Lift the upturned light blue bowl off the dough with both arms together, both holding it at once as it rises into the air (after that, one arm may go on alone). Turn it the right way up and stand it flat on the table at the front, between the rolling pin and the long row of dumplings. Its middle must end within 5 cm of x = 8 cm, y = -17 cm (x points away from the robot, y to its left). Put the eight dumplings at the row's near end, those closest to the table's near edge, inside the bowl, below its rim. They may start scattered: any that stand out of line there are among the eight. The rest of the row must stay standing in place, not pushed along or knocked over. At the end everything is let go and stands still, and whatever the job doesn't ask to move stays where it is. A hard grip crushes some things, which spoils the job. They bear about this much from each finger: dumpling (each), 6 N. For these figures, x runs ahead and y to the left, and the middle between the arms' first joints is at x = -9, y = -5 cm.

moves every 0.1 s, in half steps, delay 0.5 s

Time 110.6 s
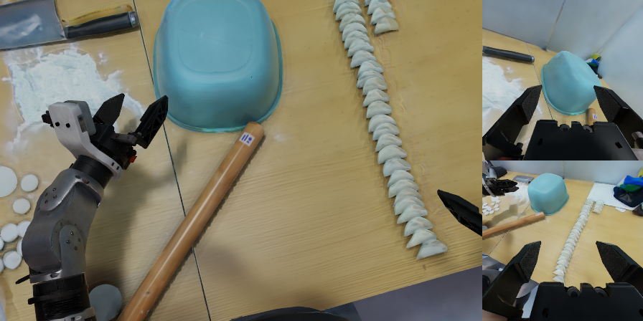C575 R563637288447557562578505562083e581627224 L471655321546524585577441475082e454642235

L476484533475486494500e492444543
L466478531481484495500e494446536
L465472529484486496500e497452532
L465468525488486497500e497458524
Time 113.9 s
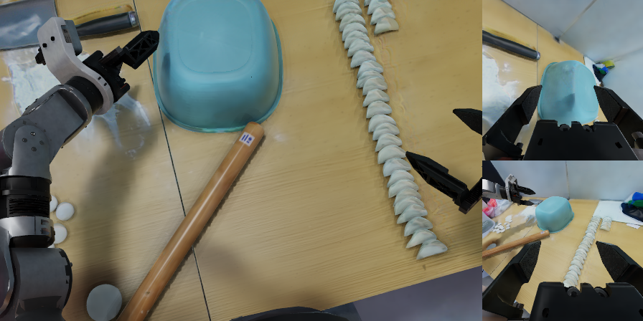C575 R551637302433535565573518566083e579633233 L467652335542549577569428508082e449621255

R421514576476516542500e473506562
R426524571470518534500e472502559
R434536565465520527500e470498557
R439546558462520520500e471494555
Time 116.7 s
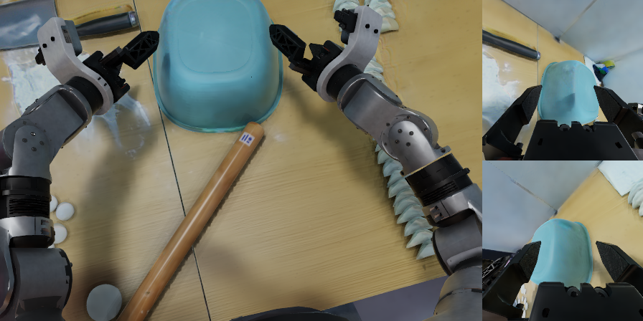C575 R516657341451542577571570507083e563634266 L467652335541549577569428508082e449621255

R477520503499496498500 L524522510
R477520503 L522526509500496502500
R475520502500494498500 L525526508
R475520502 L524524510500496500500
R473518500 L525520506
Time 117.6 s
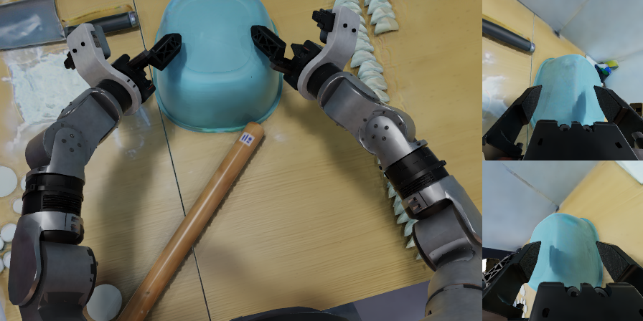C575 R508661342449542575571570509083e557635269 L474659338539548578569428510082e455624257

R464504494 L536498504
R473502494 L534496502
R476502490498494500500 L531496501500506498500
R478502489498492500500 L529496499501508496500
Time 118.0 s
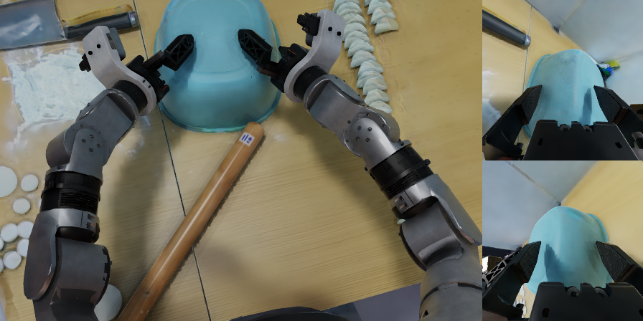C575 R505662342449542575571570509083e554635269 L477661339538549579568428512082e457625258

R478502489500492500500 L530496497501508496500
R478498489500492502500 L530494497501508496500
R478496489500492502500 L529490499501508496500
R478488487500492502500 L530484497501508496500
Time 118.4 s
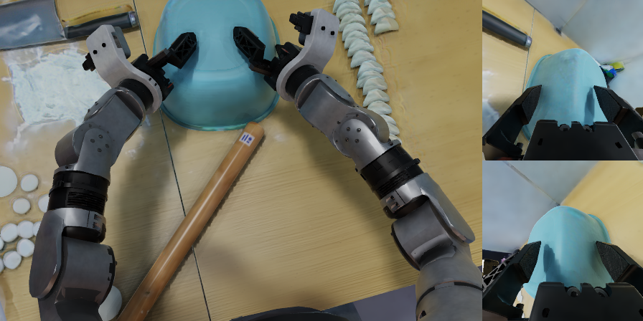C575 R503663343452542577572569507083e553636270 L477661340534550580570430514082e458626258

R478482489500492502500 L525476498501508496500
R476470488503490505500 L523464499503508495500
R476462488505488505500 L521460499508508494500
R476450486509484506500 L523450497512512494500
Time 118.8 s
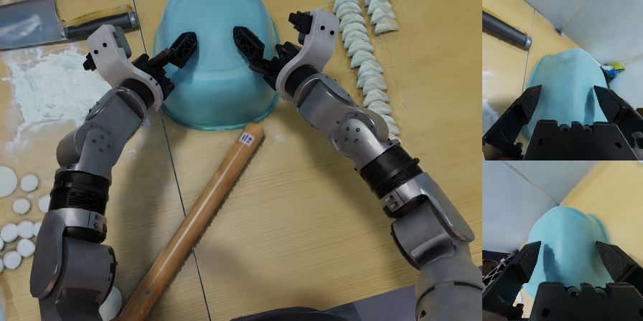C575 R504663343453542577573568507083e553636270 L478661340534550580570430514082e458626258

R477448482511482507500 L524444495515514497500
R478444479515480506500e512502493 L525442489517516498500
R481442477519478506500e514502491 L526440487521518499500
R483438476524478503500 L528436484523522499500
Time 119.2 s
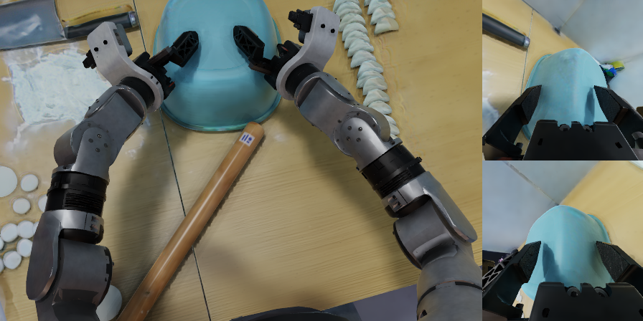C575 R504661343453543577574567507083e554635270 L478659339534550579571431514082e457626257

R484436472524476503500 L529434482524524502500
R485436466526474502500 L530436476526526504500
R488436462527472500500 L533436473528528504500
R484456470518478502500 L529454480520520503500
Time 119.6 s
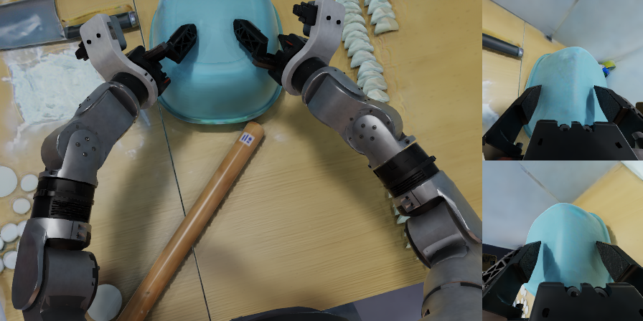C575 R504653341448538577573567517083e557634270 L478651338538544581573431504082e453626255

R482472479509486504500 L525472489511514498500
R478486487503490507500 L522484495505508495500
R478488487503490505500 L521488497503508495500
R480490487503490505500 L521486497503508495500
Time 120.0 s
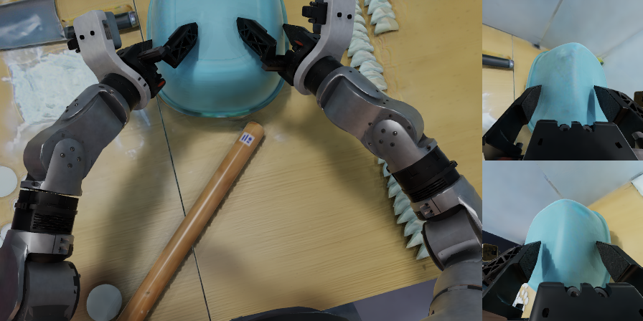C575 R505645339442530576572563531083e561634268 L480643335544537582575435489082e449626253

R480490487503490505500 L521488497503508495500
R478490487503490507500 L521488497503508495500
R478490487503490507500 L521486497503508495500
R489470467512484503500 L530468478513516499500
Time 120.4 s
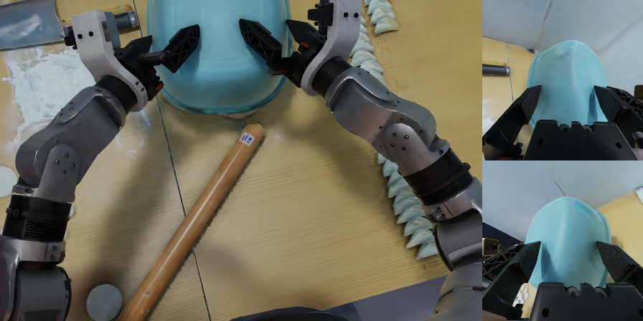C575 R505642337439527575571560536084e564633267 L480640334547534582576437483082e447625251

R498452446521478497500 L540448460521526505500
R499448442524476495500 L543446455525530508500
R497456452519480496500 L538456462523526507500
R493466457517480498500 L534468467518522504500
R495472458517482498500 L536472467518520504500
R492476463515484499500 L533474475514518503500
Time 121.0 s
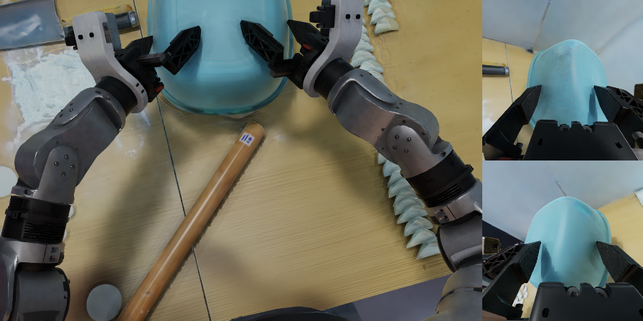C575 R506640336438525575571558539084e565632267 L481638332549533581576439479082e447625251

R492476463515484499500 L531476472516518504500
R495476462515482495500 L532478470515520506500
R498478456516482493500 L537476465519522506500
R498480456518482494500 L537478465519522506500
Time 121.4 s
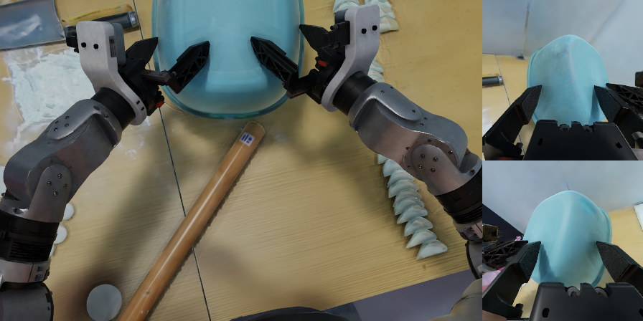C575 R509635329435522572571549550084e571630263 L484633327555529578577448465082e443625247

R498482456518484492500 L535480463519522508500
R498482456519484490500 L535482463519520508500
R498484456519484490500 L535484463519520508500
R497484458516484491500 L534486467519520508500
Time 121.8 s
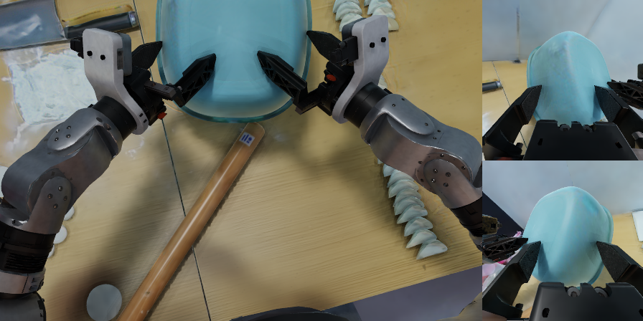C575 R512634325432520571572541557084e575628259 L487632322559527576578457455082e441625245

R497486458517486490500 L534488467518518510500
R499488459519488488500 L535490465518518510500
R500490457520488486500 L533494463520516513500
R496488462519488488500 L532492468518516510500
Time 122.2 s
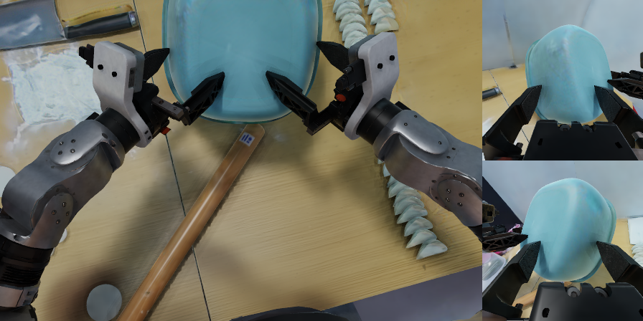C575 R514633320431520570572531562084e579626256 L489632318562527574578466447082e440625243

R498488463519490488500 L532494468518512510500
R498490463520492486500 L530496468520512511500
R499492459520494484500 L530496466522510513500
R498490465518494486500 L527490471520510511500
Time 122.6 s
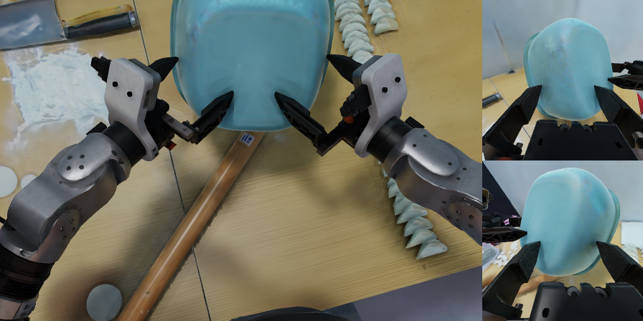C575 R517635314432523570573518566084e583624251 L492633313564527572577480439082e439625240

R498494465517496488500 L529490472521508509500
R500496465518496486500 L529494472521508509500
R501498461518498484500 L530496468522506511500
R498496465517496488500 L527494471521506509500
